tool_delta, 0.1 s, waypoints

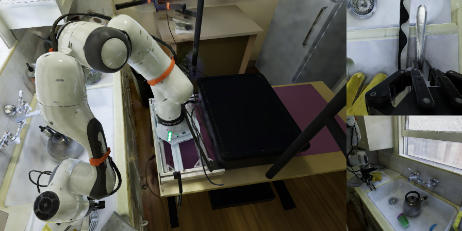R -324 866 246, 1 97 26, 99 -4 12, 17. Camera 1058, 0 76 65, 100 0 0

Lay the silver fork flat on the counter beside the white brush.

R502500494500500500505
